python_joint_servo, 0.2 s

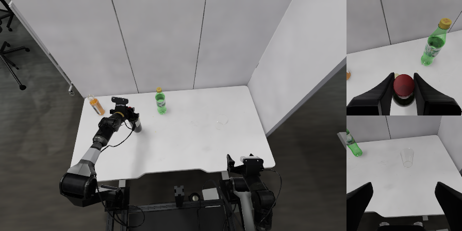R joints -4 1 -29 3 65 0, 103 -303 249, 86 3 -51, -2 -100 -9, 99. L joints -15 79 -59 0 23 1, 394 212 260, 74 -19 -64, -25 -97 -1, 29. Camera -136 -6 1068, 51 -1 -86, -6 -100 -3
right.servo_j([-0.074, 0.010, -0.502, 0.056, 1.133, -0.001])
right.gripper.move(0.099)
left.servo_j([-0.264, 1.377, -1.025, 0.005, 0.407, 0.011])
left.gripper.move(0.029)

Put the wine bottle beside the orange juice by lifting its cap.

left.servo_j([-0.185, 1.457, -1.109, 0.006, 0.412, 0.006])
left.gripper.move(0.000)
